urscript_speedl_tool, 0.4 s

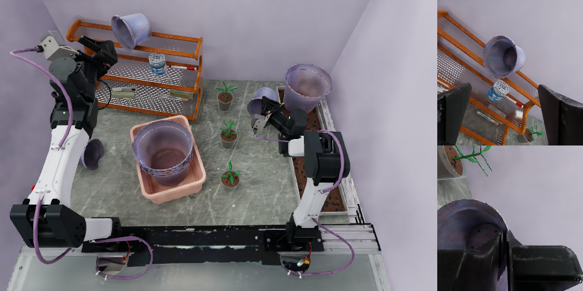R 209 791 681, -66 -2 75, 19 -97 14, 6. L -318 527 617, -14 -9 99, 80 -60 6, 88. Camera 950, 4 86 51, 100 -4 0

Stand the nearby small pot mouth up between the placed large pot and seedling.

speedl(in_tool([-0.001, -0.006, 0.001, 0.01, 0.00, 0.01]), a=5) # right
rq_move(255) # right
speedl(in_tool([0.000, 0.000, 0.000, 0.00, 0.00, 0.00]), a=5) # left
rq_move(0) # left
